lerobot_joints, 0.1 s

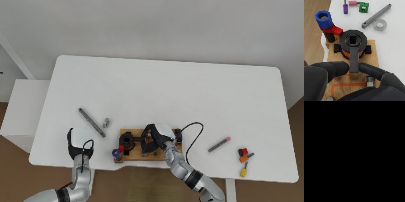R joints -30 -30 45 -7 11 46 -1, 372 7 103, 7 70 -71, 100 -4 6, 15, tips -11 96 188, -10 127 191, -17 98 120, -37 101 116, -58 103 121. L joints -65 89 -103 -49 45 71 -29, 332 249 164, 34 38 -86, 94 -18 29, 0, tips -6 98 189, -6 112 194, 5 92 124, 26 97 121, 46 101 126. Camera -3 -30 1193, 45 0 -89, 0 -100 0
{"right_j1.pos": -29.6, "right_j2.pos": -29.9, "right_j3.pos": 45.4, "right_j4.pos": -7.0, "right_j5.pos": 10.5, "right_j6.pos": 45.9, "right_j7.pos": -1.3, "right_grip.pos": 16, "right_thumb_x.pos": -11.0, "right_thumb_y.pos": 96.5, "right_thumb_z.pos": 187.9, "right_index_x.pos": -10.1, "right_index_y.pos": 126.7, "right_index_z.pos": 190.6, "right_middle_x.pos": -16.9, "right_middle_y.pos": 97.9, "right_middle_z.pos": 120.2, "right_ring_x.pos": -37.5, "right_ring_y.pos": 100.9, "right_ring_z.pos": 116.2, "right_little_x.pos": -57.9, "right_little_y.pos": 102.8, "right_little_z.pos": 120.6, "left_j1.pos": -64.6, "left_j2.pos": 89.3, "left_j3.pos": -102.6, "left_j4.pos": -48.9, "left_j5.pos": 44.7, "left_j6.pos": 70.6, "left_j7.pos": -29.4, "left_grip.pos": 0, "left_thumb_x.pos": -6.1, "left_thumb_y.pos": 97.7, "left_thumb_z.pos": 189.5, "left_index_x.pos": -6.0, "left_index_y.pos": 112.3, "left_index_z.pos": 193.7, "left_middle_x.pos": 5.2, "left_middle_y.pos": 91.9, "left_middle_z.pos": 124.4, "left_ring_x.pos": 25.5, "left_ring_y.pos": 97.3, "left_ring_z.pos": 121.3, "left_little_x.pos": 45.5, "left_little_y.pos": 100.6, "left_little_z.pos": 125.9}

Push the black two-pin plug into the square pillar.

{"right_j1.pos": -29.7, "right_j2.pos": -29.9, "right_j3.pos": 45.3, "right_j4.pos": -7.0, "right_j5.pos": 10.6, "right_j6.pos": 46.2, "right_j7.pos": -1.0, "right_grip.pos": 42, "right_thumb_x.pos": -11.0, "right_thumb_y.pos": 95.4, "right_thumb_z.pos": 188.5, "right_index_x.pos": -10.5, "right_index_y.pos": 128.4, "right_index_z.pos": 191.6, "right_middle_x.pos": -16.9, "right_middle_y.pos": 97.9, "right_middle_z.pos": 120.2, "right_ring_x.pos": -37.5, "right_ring_y.pos": 100.9, "right_ring_z.pos": 116.2, "right_little_x.pos": -57.9, "right_little_y.pos": 102.8, "right_little_z.pos": 120.5, "left_j1.pos": -64.6, "left_j2.pos": 89.3, "left_j3.pos": -102.6, "left_j4.pos": -48.9, "left_j5.pos": 44.7, "left_j6.pos": 70.6, "left_j7.pos": -29.4, "left_grip.pos": 0, "left_thumb_x.pos": -6.1, "left_thumb_y.pos": 97.4, "left_thumb_z.pos": 189.7, "left_index_x.pos": -6.1, "left_index_y.pos": 111.5, "left_index_z.pos": 193.0, "left_middle_x.pos": 5.2, "left_middle_y.pos": 91.9, "left_middle_z.pos": 124.4, "left_ring_x.pos": 25.5, "left_ring_y.pos": 97.4, "left_ring_z.pos": 121.2, "left_little_x.pos": 45.5, "left_little_y.pos": 100.6, "left_little_z.pos": 125.9}
